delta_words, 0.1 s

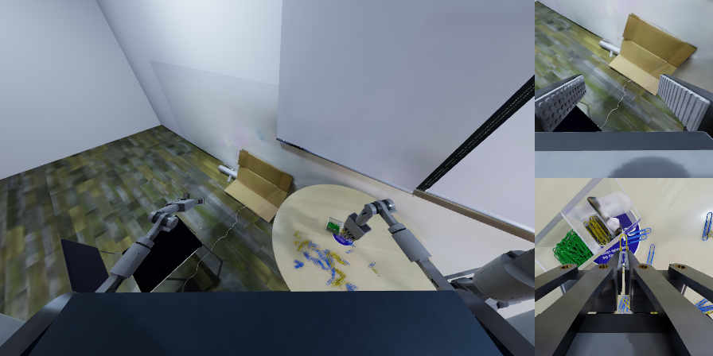R 444 819 363, 14 99 10, 43 3 -90, 2. L -431 720 554, 3 65 76, 100 -3 -1, 81. Base. Camera 904, 0 70 71, 100 1 0

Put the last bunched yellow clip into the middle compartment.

R right 6 up 6 away 21 tipaway 2 ccw 14 tipright 4 close 1 L right 0 tipaway 0 B500500500
